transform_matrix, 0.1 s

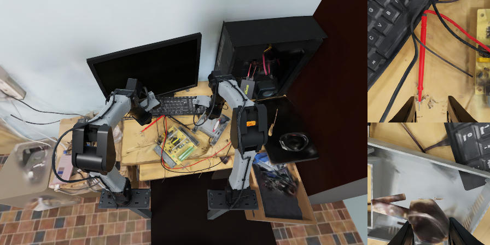R 377 -153 90, 4 6 -100, 96 -29 2, 32. L 337 156 105, 21 -22 -95, -73 -69 0, 30. Camera -145 -8 893, 51 -1 -86, 1 -100 2
right matrix: 0.283 0.958 0.039 0.377 0.957 -0.285 0.062 -0.153 0.070 0.020 -0.997 0.090; gripper: 0.032
left matrix: 0.654 -0.727 0.210 0.337 -0.692 -0.687 -0.223 0.156 0.307 0.001 -0.952 0.105; gripper: 0.030

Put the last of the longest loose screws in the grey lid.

right matrix: 0.283 0.958 0.033 0.385 0.956 -0.285 0.063 -0.143 0.070 0.014 -0.997 0.073; gripper: 0.025
left matrix: 0.596 -0.777 0.201 0.331 -0.734 -0.629 -0.257 0.170 0.326 0.006 -0.945 0.095
